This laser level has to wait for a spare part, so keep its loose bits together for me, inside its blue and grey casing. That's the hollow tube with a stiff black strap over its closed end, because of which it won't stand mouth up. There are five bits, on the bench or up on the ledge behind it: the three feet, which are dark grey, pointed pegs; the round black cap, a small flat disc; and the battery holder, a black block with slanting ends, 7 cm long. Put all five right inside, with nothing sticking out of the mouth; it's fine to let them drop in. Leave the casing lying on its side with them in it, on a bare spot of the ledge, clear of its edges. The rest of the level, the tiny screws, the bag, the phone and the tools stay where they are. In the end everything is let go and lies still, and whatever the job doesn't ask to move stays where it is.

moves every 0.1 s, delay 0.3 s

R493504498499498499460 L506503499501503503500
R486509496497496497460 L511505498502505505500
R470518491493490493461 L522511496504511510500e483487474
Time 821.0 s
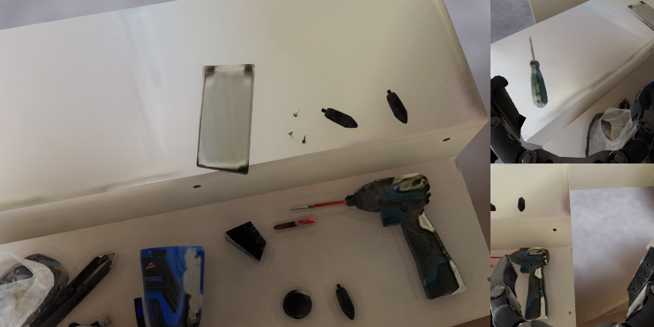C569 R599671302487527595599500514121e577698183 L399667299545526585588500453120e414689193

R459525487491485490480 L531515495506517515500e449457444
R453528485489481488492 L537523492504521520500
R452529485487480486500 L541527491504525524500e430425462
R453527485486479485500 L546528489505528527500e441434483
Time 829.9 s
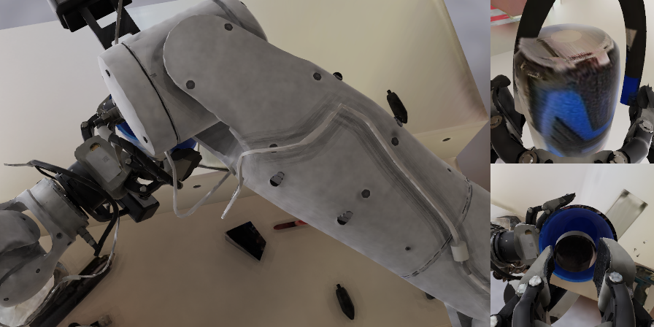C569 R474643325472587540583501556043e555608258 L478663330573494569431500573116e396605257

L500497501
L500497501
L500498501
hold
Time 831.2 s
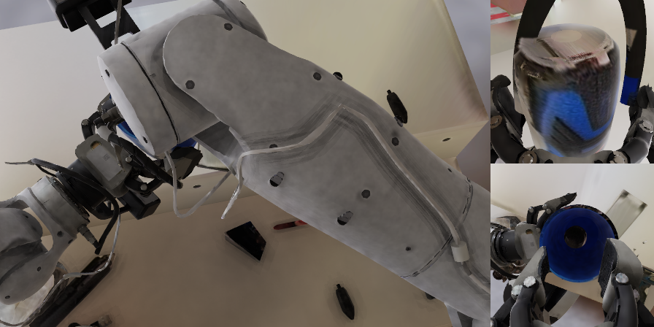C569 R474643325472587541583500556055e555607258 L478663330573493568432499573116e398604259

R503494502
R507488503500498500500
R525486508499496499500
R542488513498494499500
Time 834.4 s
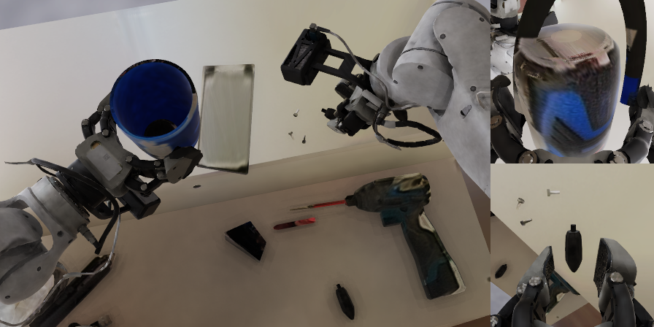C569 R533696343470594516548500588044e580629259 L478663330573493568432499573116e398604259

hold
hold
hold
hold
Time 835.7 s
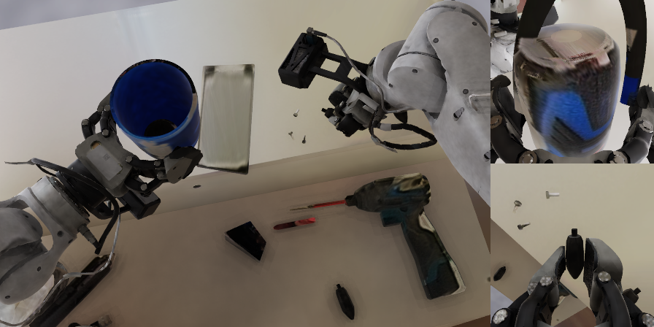C569 R533697343470594516548500588019e579630259 L478663330573493568432499573116e398604259

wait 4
R500490500
R500479500
R495458500
R491445499502501501490
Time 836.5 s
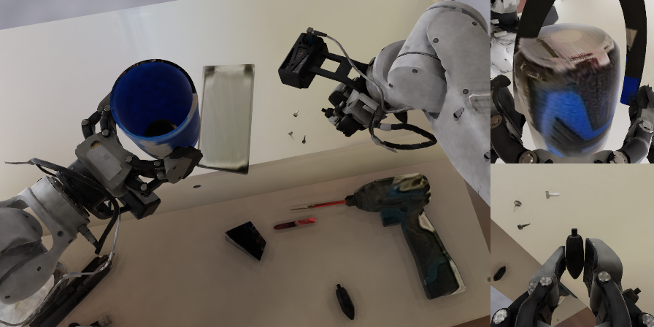C569 R533697342470594516548500588019e579629259 L478663330573493568432499573116e398604259

R482435498503502503490
R477433495503502503490
R468434492503502503490
R461438489503502504490
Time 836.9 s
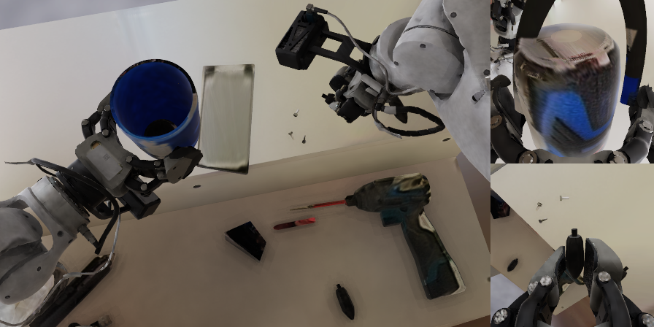C569 R531681342470594517550501587019e580623258 L478663330573493568432499573116e398604259

R454444486503501504490
R450449485503502503490
R443457483503502503490
R440462481503501504490
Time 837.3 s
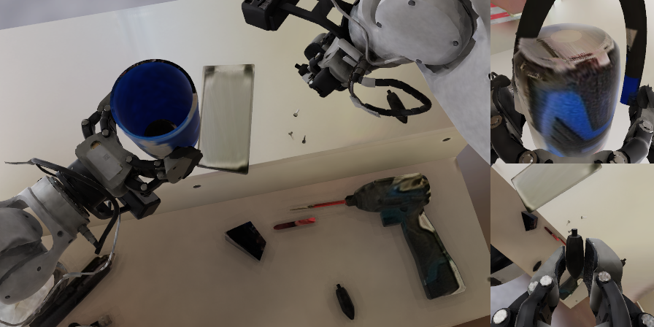C569 R518657338466592521554500584019e577613258 L478663330573493568432499573116e398604259

R437472479503501503490
R435479479503502503490
R442493481502501502490
R452503484502500502490
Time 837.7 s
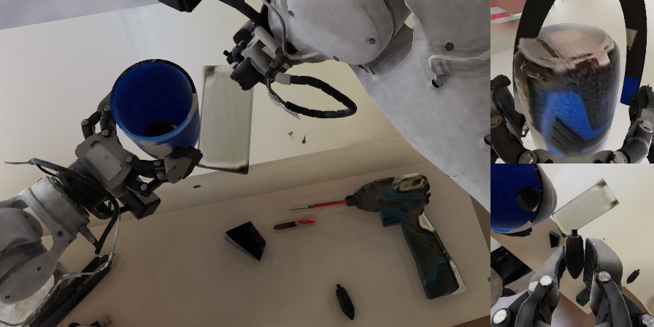C569 R496641332463589526557500582019e568606257 L478663330573493568432499573116e398604259

R472510491e488497498
R486514495e496498499
R498508500
R498502499
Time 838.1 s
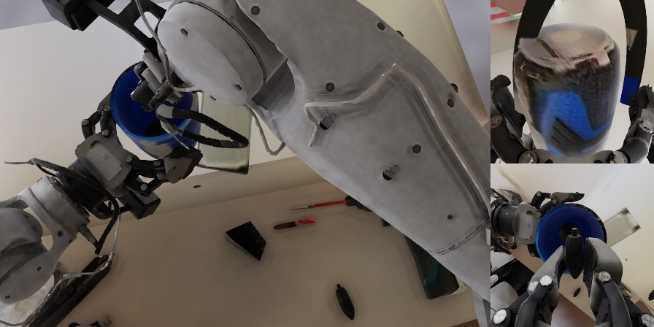C569 R474640326460587529559500581019e557603257 L478663330573493568432499573116e398604259

R499499499
hold
hold
hold
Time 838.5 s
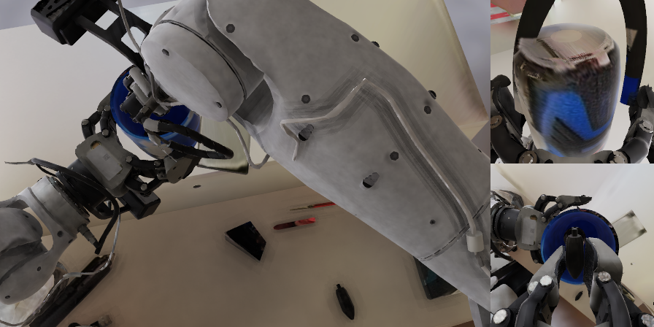C569 R473642325461587529559499581019e556603257 L478663330573493568432499573116e398604259

R499499500500500501526
R499499500500500501526
R500500500500500500520
R500500499500500500505
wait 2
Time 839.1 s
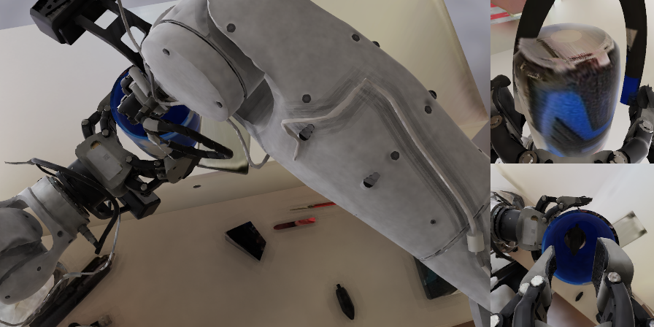C569 R472642325460587529559500581041e556603257 L478663330573493568432499573116e398604259

hold
R505494501
R509489502500502500500
R528489506501504499500
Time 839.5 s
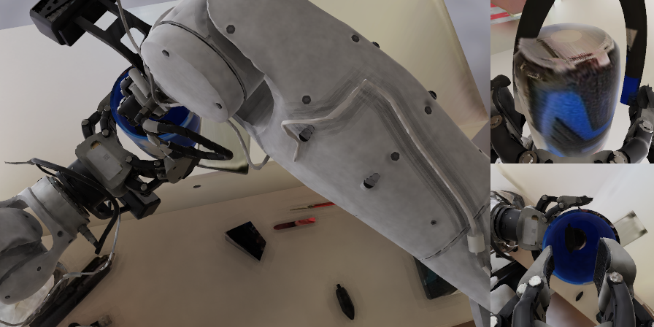C569 R472642325460587529559500581044e557603257 L478663330573493568432499573116e398604259

R545492508501506499500
R560500512501509498500
R563508512501509498500
R563517511501510498500
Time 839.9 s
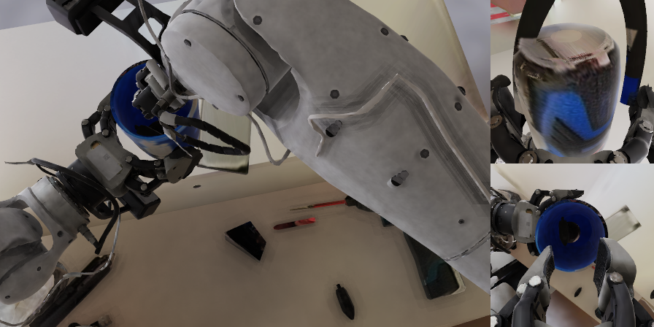C569 R480639326462587531562499579044e562601256 L478663330573493568432499573116e398604259

R562521511500511498500
R560527510498511497500
R559528511497512498500
R557532511497512498500
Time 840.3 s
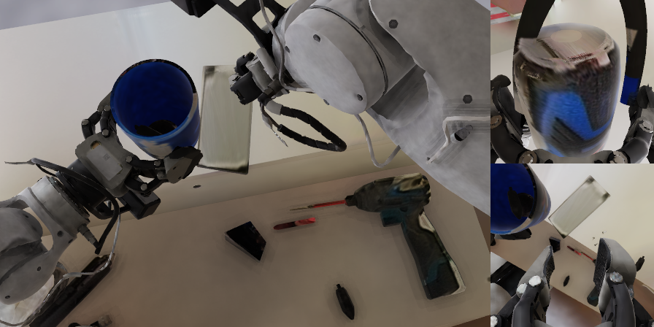C569 R505642331468587537572496569044e580602253 L478663330573493568432499573116e398604259

R556535511496512498500
R553539510495511499500
R552541511495511499500
R550545512494511499500
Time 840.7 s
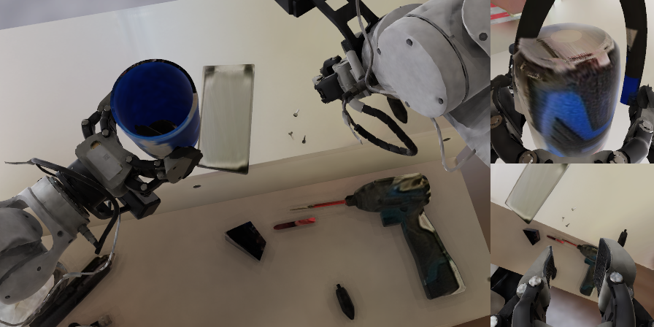C569 R528653335477589539583496556044e592606250 L478663330573493568432499573116e398604259

R546547512494510499500
R535544510495508499500
R526540509496506499500
R513529507497503499500
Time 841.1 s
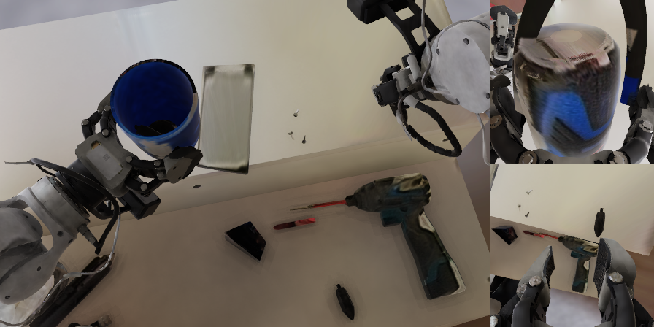C569 R548669340484592535590499543044e598613249 L478663330573493568432499573116e398604259

R506521504498502499500
R500510502
R501505501
hold
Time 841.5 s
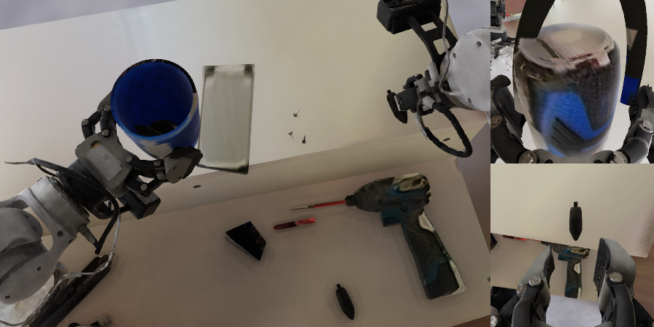C569 R557682343487594532593500537044e597618250 L478663330573493568432499573116e398604259

hold
hold
hold
hold
